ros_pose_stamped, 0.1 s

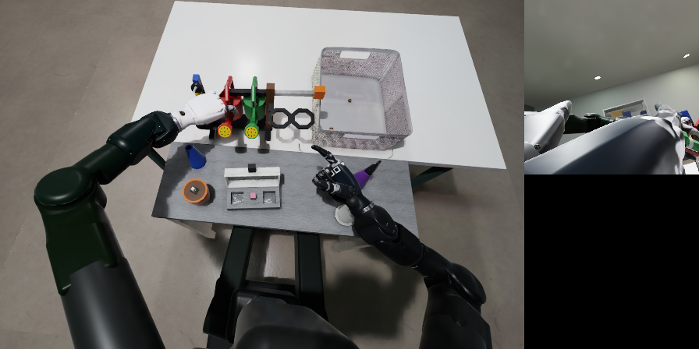R 391 -31 243, 6 74 66, 96 14 -25, 90, tips -14 58 175, -15 160 181, -23 96 122, -42 99 120, -60 102 115. L 565 216 128, 30 -42 -86, 58 -64 51, 46, tips -4 91 170, -6 153 180, 4 105 117, 24 109 118, 42 111 116. Camera 171 60 717, 36 6 -93, 13 -99 -1
right_pose: {position: {x: 0.3914, y: -0.0313, z: 0.2426}, orientation: {x: -0.344, y: -0.223, z: -0.560, w: 0.720}}
right_gripper: {position: 0.0897}
right_thumb: {thumb_x: -0.0144, thumb_y: 0.0579, thumb_z: 0.1752}
right_index: {index_x: -0.0148, index_y: 0.1604, index_z: 0.1809}
right_middle: {middle_x: -0.0232, middle_y: 0.0959, middle_z: 0.1219}
right_ring: {ring_x: -0.0424, ring_y: 0.0993, ring_z: 0.1197}
right_little: {little_x: -0.0604, little_y: 0.1017, little_z: 0.1150}
left_pose: {position: {x: 0.5653, y: 0.2160, z: 0.1279}, orientation: {x: 0.902, y: 0.340, z: 0.071, w: 0.257}}
left_gripper: {position: 0.0455}
left_thumb: {thumb_x: -0.0041, thumb_y: 0.0911, thumb_z: 0.1699}
left_index: {index_x: -0.0064, index_y: 0.1530, index_z: 0.1800}
left_middle: {middle_x: 0.0044, middle_y: 0.1046, middle_z: 0.1165}
left_ring: {ring_x: 0.0240, ring_y: 0.1090, ring_z: 0.1176}
left_little: {little_x: 0.0420, little_y: 0.1112, little_z: 0.1161}

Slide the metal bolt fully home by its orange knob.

right_pose: {position: {x: 0.3913, y: -0.0283, z: 0.2346}, orientation: {x: -0.355, y: -0.227, z: -0.552, w: 0.720}}
right_gripper: {position: 0.0948}
right_thumb: {thumb_x: -0.0144, thumb_y: 0.0583, thumb_z: 0.1753}
right_index: {index_x: -0.0148, index_y: 0.1599, index_z: 0.1811}
left_gripper: {position: 0.0528}
left_index: {index_x: -0.0064, index_y: 0.1528, index_z: 0.1800}
